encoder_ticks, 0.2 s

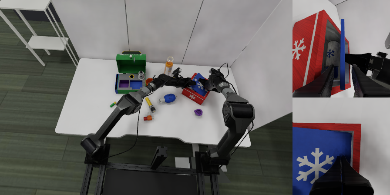R joints 2 112 -75 -13 40 41, 444 -323 95, 37 -12 -92, -49 -87 -8, 0. L joints -39 156 -136 -79 38 19, 449 -224 114, 18 -93 -32, -20 -35 92, 29. Camera -136 40 961, 48 2 -88, 8 -100 2
2067,3318,1190,1895,2499,2520,0,1605,3822,497,1151,2477,2259,29

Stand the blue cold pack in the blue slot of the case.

2067,3318,1190,1895,2499,2520,0,1607,3825,493,1145,2483,2265,0
